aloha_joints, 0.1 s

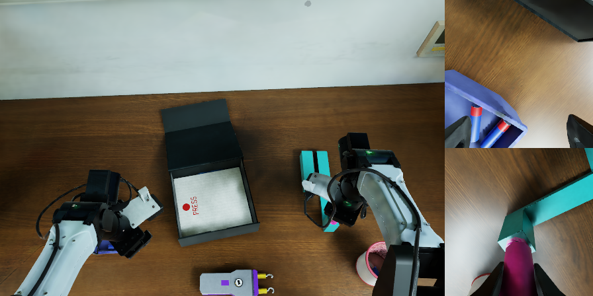R joints -4 105 77 -66 1 -60, 322 -278 95, -5 -2 -100, 83 -56 -3, 20. L joints -4 89 58 -49 10 44, 299 198 97, 15 -19 -97, -76 -65 1, 67. Camera 60 -7 941, 47 0 -88, -3 -100 -1
[-0.076, 1.548, 1.014, -0.855, 0.176, 0.763, 0.65, -0.074, 1.839, 1.352, -1.143, 0.025, -1.052, 0.20]

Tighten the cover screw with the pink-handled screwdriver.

[-0.076, 1.548, 1.014, -0.855, 0.176, 0.763, 0.64, -0.073, 1.795, 1.457, -1.237, 0.025, -1.052, 0.08]
